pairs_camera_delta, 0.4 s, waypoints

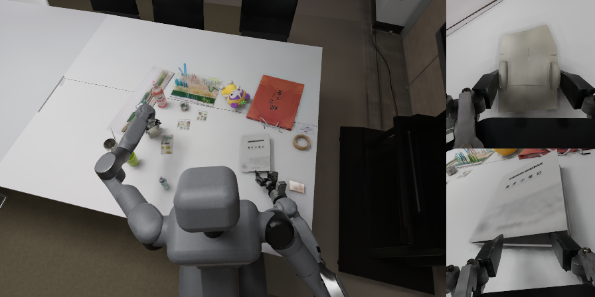R 213 128 1331, -23 -49 84, 97 -7 23, 62. L -445 -119 1507, -18 20 96, 81 -53 26, 71. Camera 1278, -2 -47 -88

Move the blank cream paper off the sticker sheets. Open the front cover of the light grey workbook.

R: position x=+8 y=-1 z=+2 rotation rx=-0.3 ry=+0.1 rz=-1.8 grip=-1 | L: position x=+0 y=+0 z=+0 rotation rx=+0.0 ry=+0.1 rz=+0.2 grip=-5
